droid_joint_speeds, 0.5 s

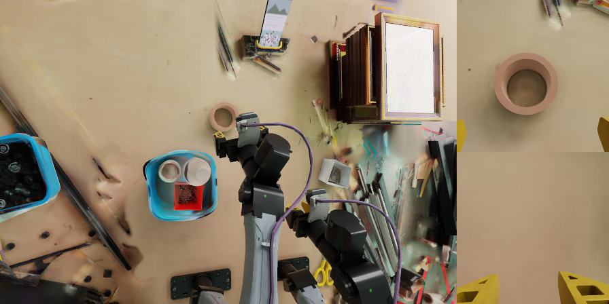R joints 7 69 57 -54 1 2, 271 -123 155, 40 2 -91, 7 -100 1, 38. L joints -16 110 83 -24 -15 -22, 495 50 133, 67 8 -74, 17 -98 5, 92. Camera 442 216 723, -1 -23 -97, -2 -97 23

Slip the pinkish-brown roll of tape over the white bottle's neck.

[0.00, 0.00, 0.00, 0.00, 0.00, 0.00, 0.60, 0.00, 0.02, -0.05, 0.09, 0.00, 0.00, 0.00]
